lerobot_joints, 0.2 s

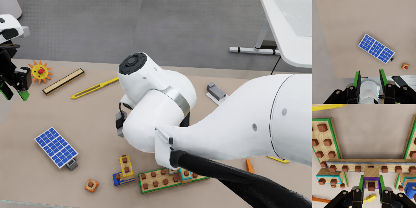R joints 53 12 -4 -113 -14 118 -52, 417 -25 78, 9 -23 -97, 95 31 1, 31. L joints 8 -31 -9 -131 -5 102 2, 396 383 264, 0 0 -100, 1 -100 0, 42. Camera 7 -29 738, 63 5 -77, 8 -100 0
{"right_j1.pos": 52.6, "right_j2.pos": 11.7, "right_j3.pos": -4.3, "right_j4.pos": -113.0, "right_j5.pos": -14.2, "right_j6.pos": 118.1, "right_j7.pos": -51.8, "right_grip.pos": 35, "left_j1.pos": 7.9, "left_j2.pos": -31.4, "left_j3.pos": -8.7, "left_j4.pos": -131.2, "left_j5.pos": -5.0, "left_j6.pos": 101.9, "left_j7.pos": 2.3, "left_grip.pos": 48}

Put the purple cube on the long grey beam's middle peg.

{"right_j1.pos": 52.6, "right_j2.pos": 11.7, "right_j3.pos": -4.3, "right_j4.pos": -113.1, "right_j5.pos": -14.2, "right_j6.pos": 118.3, "right_j7.pos": -51.8, "right_grip.pos": 1, "left_j1.pos": 7.9, "left_j2.pos": -31.4, "left_j3.pos": -8.7, "left_j4.pos": -131.2, "left_j5.pos": -5.0, "left_j6.pos": 101.9, "left_j7.pos": 2.3, "left_grip.pos": 48}
